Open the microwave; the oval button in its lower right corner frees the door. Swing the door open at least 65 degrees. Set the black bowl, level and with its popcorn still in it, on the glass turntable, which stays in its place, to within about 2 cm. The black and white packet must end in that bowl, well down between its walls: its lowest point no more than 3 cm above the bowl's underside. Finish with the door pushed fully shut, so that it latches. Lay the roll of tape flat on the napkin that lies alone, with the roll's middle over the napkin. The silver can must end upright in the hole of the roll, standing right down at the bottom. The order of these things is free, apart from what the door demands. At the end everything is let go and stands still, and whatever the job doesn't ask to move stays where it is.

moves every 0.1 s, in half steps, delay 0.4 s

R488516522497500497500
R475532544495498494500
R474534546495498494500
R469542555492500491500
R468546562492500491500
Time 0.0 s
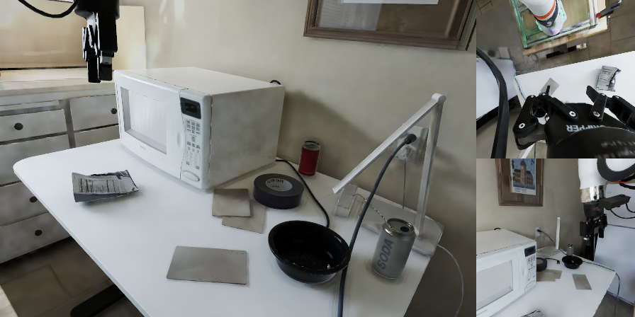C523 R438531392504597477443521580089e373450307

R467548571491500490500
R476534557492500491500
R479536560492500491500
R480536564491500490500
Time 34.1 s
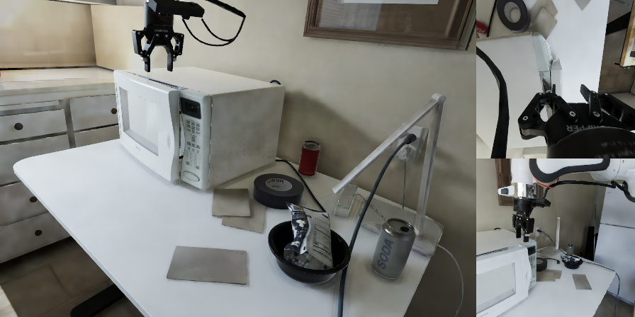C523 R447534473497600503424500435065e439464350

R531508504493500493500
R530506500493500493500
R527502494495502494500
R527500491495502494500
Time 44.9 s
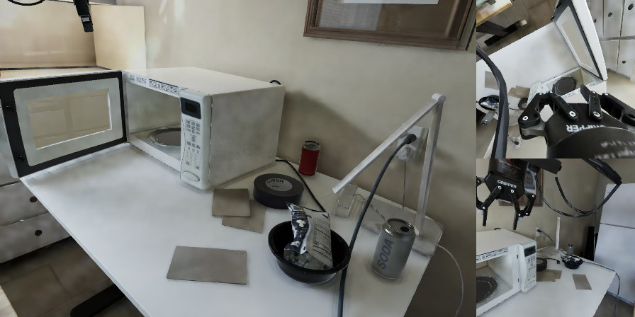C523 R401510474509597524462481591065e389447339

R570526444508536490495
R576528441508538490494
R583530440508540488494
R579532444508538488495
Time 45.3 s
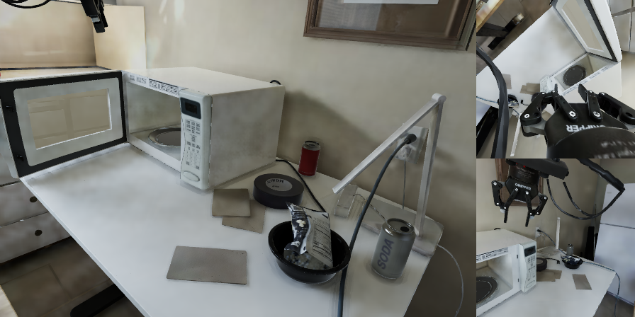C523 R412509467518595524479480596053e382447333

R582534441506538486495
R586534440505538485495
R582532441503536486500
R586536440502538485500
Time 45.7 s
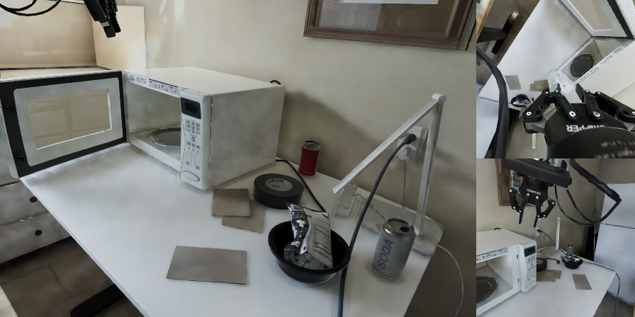C523 R422511461526594522497478597045e378448329

R588538439502538485500
R582538444502536485500
R582540444501536483495
R583542443501538483495
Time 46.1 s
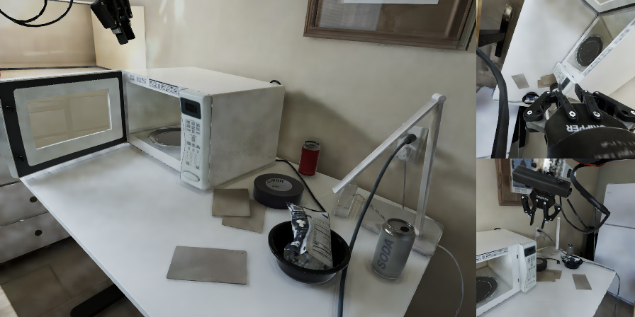C523 R433514454533593518514476596039e374449328

R579542447499536484500
R580544446498536483500
R582546444496536484500
R579546447496534484500
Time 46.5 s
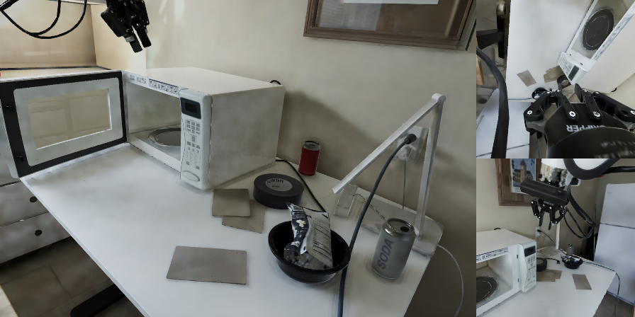C523 R445517446541591512530475592037e371449328

R580548446498536486500
R580550446498536486500
R576550450496534487500
R577556451496534487500
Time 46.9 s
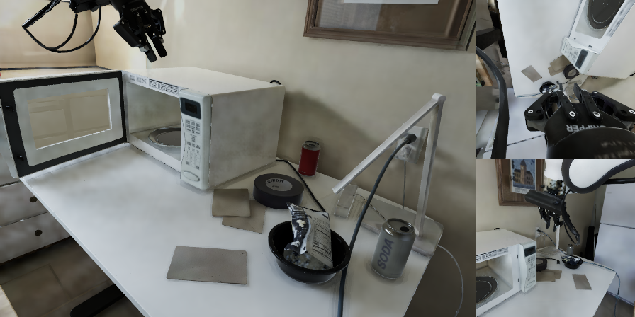C523 R456522439547588502546473585034e370450331

R576562452495534488500
R577566454496534490500
R574572454496532493500
R573576455495532494500
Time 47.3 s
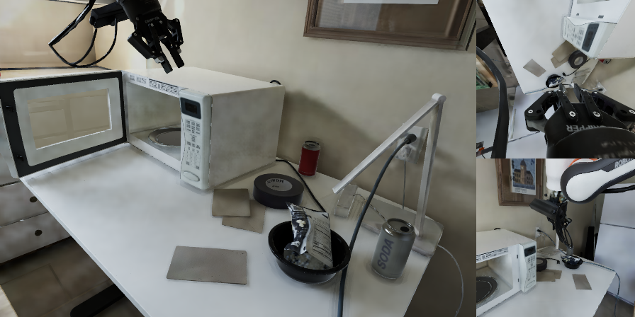C523 R467526431552585492559471575034e371450336

R570578458495532494500
R552564471497524497500
R548564475496522498500
R549564474496524498500
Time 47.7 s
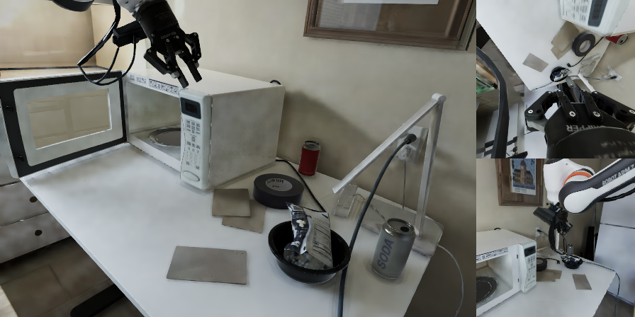C523 R478532424554582480570469564034e375450342

R555572468496528498500
R544562476497522500500
R544566476500522503500e577506525
R544566476499522501500e531522558
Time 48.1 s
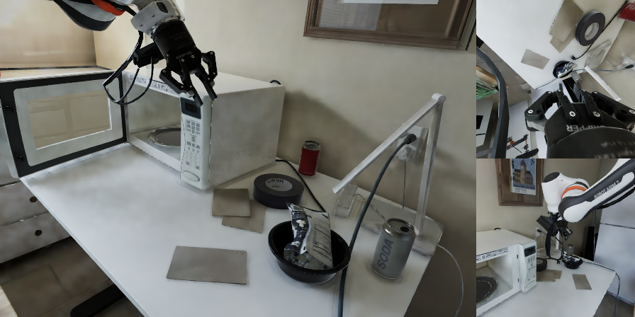C523 R487541418554579471577467555034e383450347

R548574470496526501500
R538564473494520500500
R541572473492520497500
R546580474490522495500
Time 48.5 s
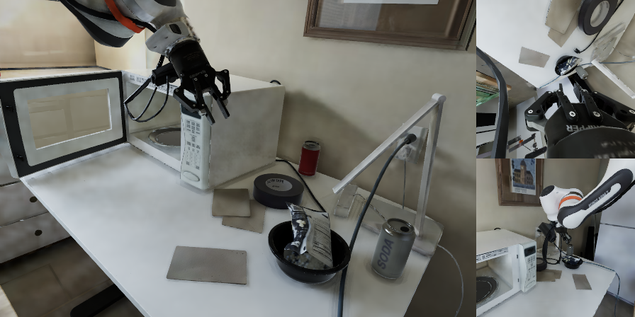C523 R494549414552577463583466545034e394450351

R555590471490524495500
R551578475490518495500
R555580474490520495500
R555584474492520497500
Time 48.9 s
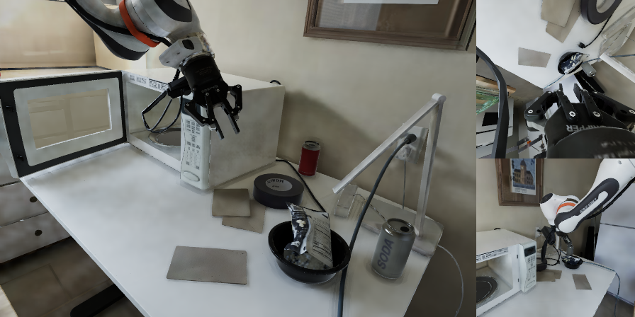C523 R500556409546577456588467535034e396454359

R561592472492524497500
R552580477493520498500e520582590
R555586477493520498500e527588589
R555590477493520498500
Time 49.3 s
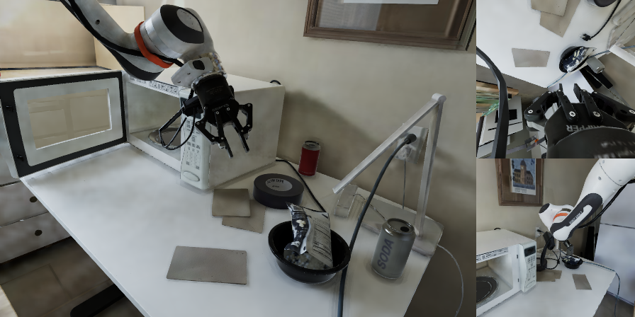C523 R506565405543574448590466526034e395461371

R556596476494520500500
R551588475494518500500
R541586479496516501500
R529580487499512501500
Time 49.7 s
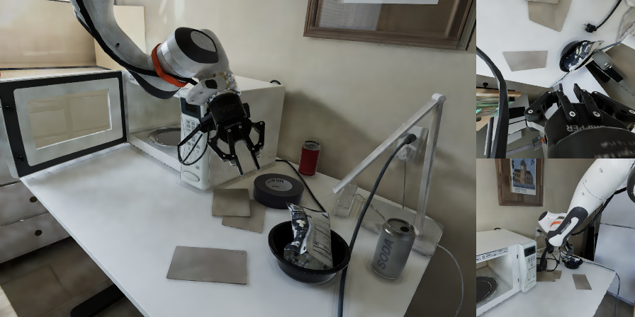C523 R513574401538572442592464516034e398470382

R519576491500510503500
R515570492500508503500e523554531
R512564492500508503500e520550528
R512558492500506503500
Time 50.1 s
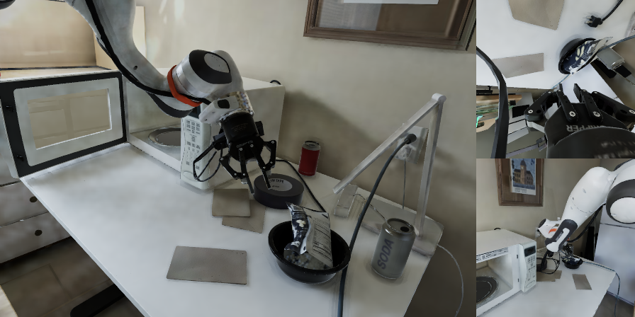C523 R519583397535569437592463510034e403479389

R512554492501506504500
R512552492501506504500
R510550491504506504500
R509550489504506504500
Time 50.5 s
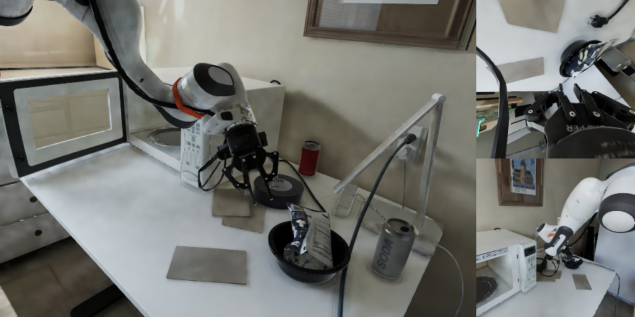C523 R521588397534568435592462508034e405485393

R508546490504506504500
R506542492504504504500
R505538493504504504500
R503536494504504504500
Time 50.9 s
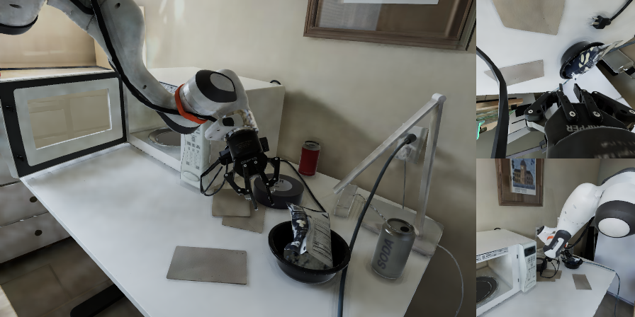C523 R522591397533567434592462508034e406488394

R503536494504504504500
R503536494504504504500
R503534492504504504500
R503534492504504504500
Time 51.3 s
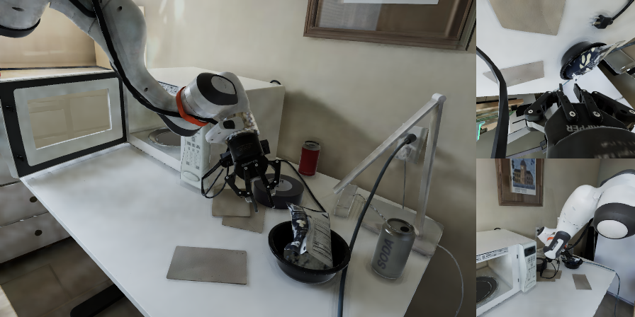C523 R522593396533567433592462507034e406489395

R503534492504504504500
R503534492504504504500
R503534492504504504500
R505530493
R507520496
R504510499
hold
R498498504
R497498506
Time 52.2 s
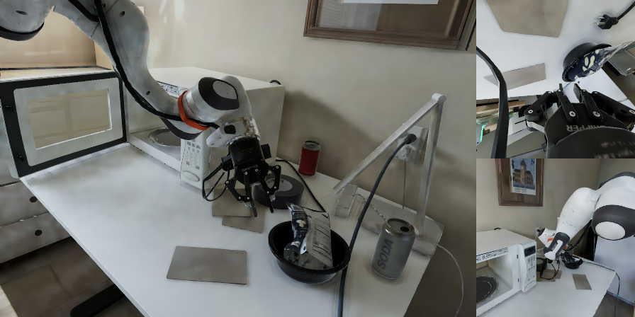C523 R522596395531568434593463504034e408490395

R498498504
R497498503
R499496501
R497496500
R497496500
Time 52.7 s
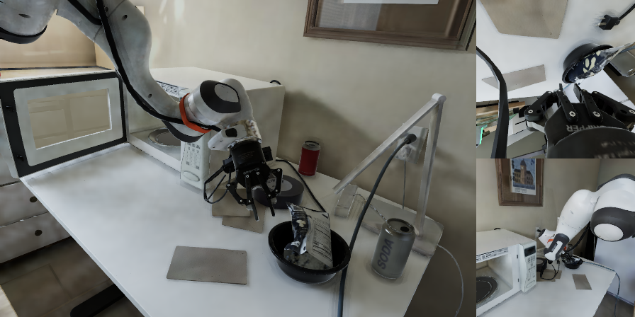C523 R523597395531568434593463504034e409491396

R497496500
hold
R504510475
R512522448
R509522448
R514532441
R515536448
R512536457
R513540469
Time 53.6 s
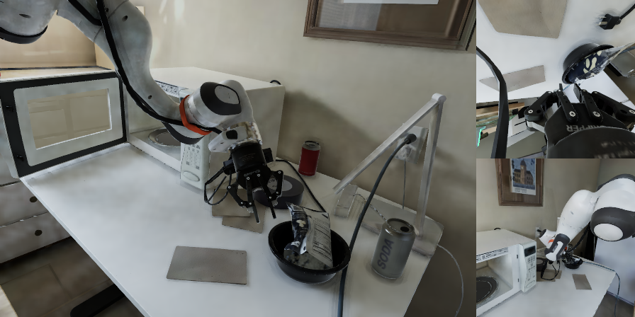C523 R524599393531569434593462504034e409491396

R509538481
R509536489
R509530495
R510526499
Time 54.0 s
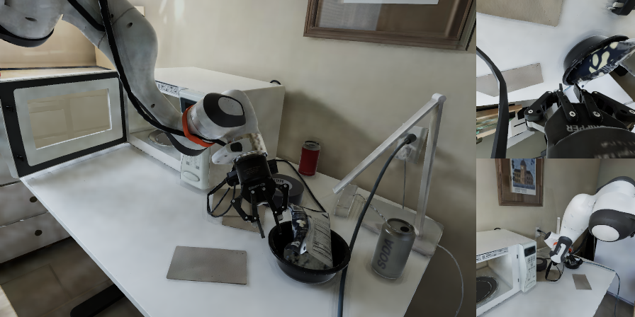C523 R526603386531569434593462504034e411493396

R511522500
R511522500
R511522500
R511520500
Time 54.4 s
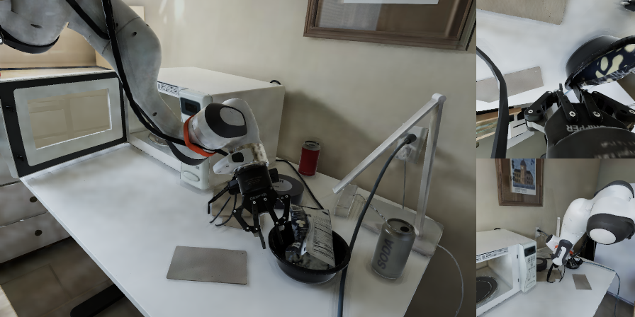C523 R527608384530569434593463504034e413495396

R511516500
R508510500e501518507
R506506500e498514504
R506502500
